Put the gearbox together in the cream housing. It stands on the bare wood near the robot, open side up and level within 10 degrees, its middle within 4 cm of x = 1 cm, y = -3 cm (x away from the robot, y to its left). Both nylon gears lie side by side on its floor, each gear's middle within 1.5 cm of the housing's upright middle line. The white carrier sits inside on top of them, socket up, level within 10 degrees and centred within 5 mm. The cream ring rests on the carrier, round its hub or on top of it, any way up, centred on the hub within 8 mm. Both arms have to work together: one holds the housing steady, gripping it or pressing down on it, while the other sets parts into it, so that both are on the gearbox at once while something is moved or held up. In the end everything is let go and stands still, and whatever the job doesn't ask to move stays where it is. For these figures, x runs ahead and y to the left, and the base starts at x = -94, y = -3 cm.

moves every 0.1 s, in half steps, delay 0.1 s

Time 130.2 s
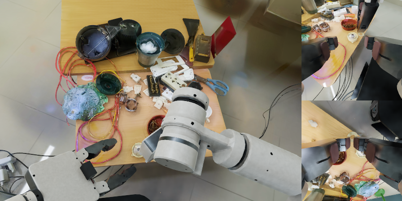C563 R527694292500600502420501440020e596598250 L495682283564561547558501419101e376615166 E500547

R502526498 L491494493
R502516496
R502510496
R502510498
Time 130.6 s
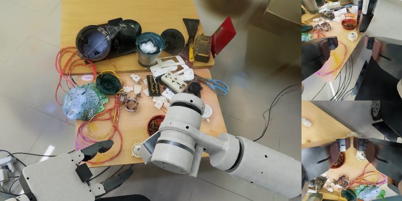C563 R527698292500600501420501440019e596599248 L494681282564561546558501419101e374615165 E500547

R502508498500504500500
R504506496500508500500
R505504494500518500500
R505504492500526500500
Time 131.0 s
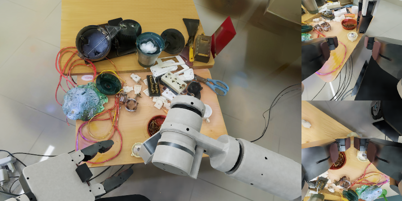C563 R527699292499600502416501446020e596600247 L494681282564561546558501419101e374615165 E500547

R505502490498532500500
R500500500500500500500
R500500500500500500500
R494506503
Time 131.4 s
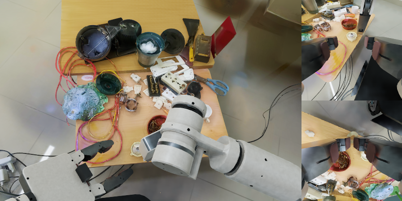C563 R528698292500600502410501456022e595600246 L494681282564561546558501419101e374615165 E500547

R495502506
R498500504
R500502500
R502504498
